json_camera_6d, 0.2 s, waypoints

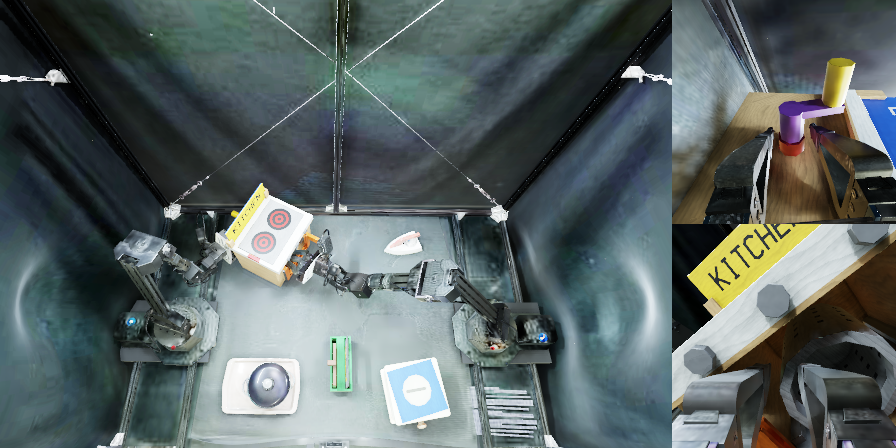R -162 98 1192, -90 -39 19, 34 -36 87, 20. L -288 22 1258, 59 -62 52, 11 -57 -81, 35. Camera 1231, 1 -44 -90
{"right": {"position": [-0.162, 0.098, 1.192], "rotation": [0.270, -0.849, -0.455, 0.339, -0.358, 0.870], "gripper": 0.020}, "left": {"position": [-0.288, 0.022, 1.258], "rotation": [-0.800, -0.537, 0.268, 0.110, -0.570, -0.814], "gripper": 0.035}}

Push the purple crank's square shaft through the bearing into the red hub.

{"right": {"position": [-0.162, 0.100, 1.197], "rotation": [0.269, -0.852, -0.448, 0.339, -0.352, 0.873], "gripper": 0.023}, "left": {"position": [-0.288, 0.023, 1.258], "rotation": [-0.800, -0.537, 0.269, 0.110, -0.571, -0.814], "gripper": 0.040}}
